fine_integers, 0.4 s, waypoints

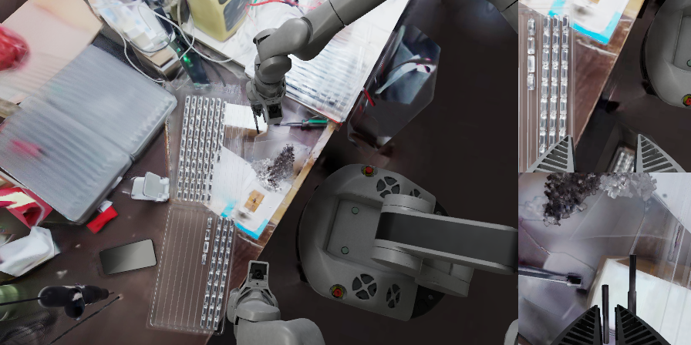R 567 -195 68, 6 0 -100, 87 48 5, 14. L 449 298 171, 7 -7 -99, -98 -19 -6, 59. Camera 448 220 1153, 7 -21 -97, -96 -29 0
56702,-19502,6834,15716,26597,442,1401,44878,29762,17057,24078,-19969,1564,5883

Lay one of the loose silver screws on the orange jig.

56276,-18915,8219,15676,26611,429,1570,44860,29784,17034,24041,-20114,1605,6028
